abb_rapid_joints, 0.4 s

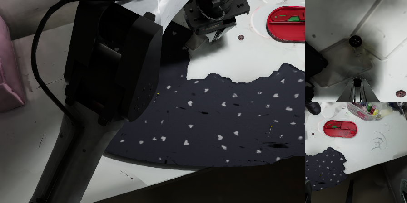R joints -12 77 99 -84 -6 -12, 279 -271 312, 47 1 -88, 3 -100 0, 98. L joints -31 149 136 -79 1 -52, 414 -28 17, -5 1 -100, 34 -94 -3, 9. Camera -1 3 708, 38 10 -92, 3 -100 -9
T_ROB_R: MoveAbsJ [-12.0,77.5,98.6,-83.5,-6.5,-12.4], vmax, fine, tool0;
T_ROB_R: g_MoveTo 98.1;
T_ROB_L: MoveAbsJ [-31.5,149.4,135.6,-79.0,0.8,-51.6], vmax, fine, tool0;
T_ROB_L: g_MoveTo 9.3;

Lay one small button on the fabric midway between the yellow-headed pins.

T_ROB_R: g_MoveTo 98.2;
T_ROB_L: MoveAbsJ [-32.0,146.5,139.7,-84.3,0.0,-52.1], vmax, fine, tool0;
T_ROB_L: g_MoveTo 5.4;
